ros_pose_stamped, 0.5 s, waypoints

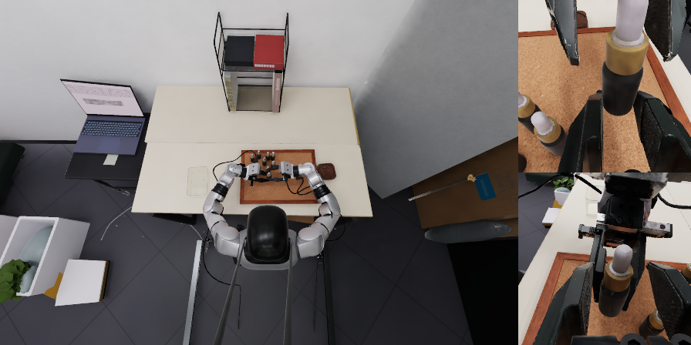R 304 -10 151, -1 95 -31, 99 5 10, 41. L 303 -1 106, -7 -92 -38, -100 8 1, 21. Camera -28 23 1045, 36 2 -93, 1 -100 -1
right_pose: {position: {x: 0.3042, y: -0.0098, z: 0.1513}, orientation: {x: -0.538, y: -0.605, z: -0.434, w: 0.395}}
right_gripper: {position: 0.0405}
left_pose: {position: {x: 0.3029, y: -0.0013, z: 0.1061}, orientation: {x: 0.565, y: -0.608, z: 0.378, w: 0.411}}
left_gripper: {position: 0.0214}

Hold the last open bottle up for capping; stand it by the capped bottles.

right_pose: {position: {x: 0.3046, y: -0.0126, z: 0.1537}, orientation: {x: -0.519, y: -0.662, z: -0.342, w: 0.419}}
right_gripper: {position: 0.0327}
left_pose: {position: {x: 0.3027, y: -0.0018, z: 0.1059}, orientation: {x: 0.565, y: -0.607, z: 0.378, w: 0.411}}
left_gripper: {position: 0.0000}
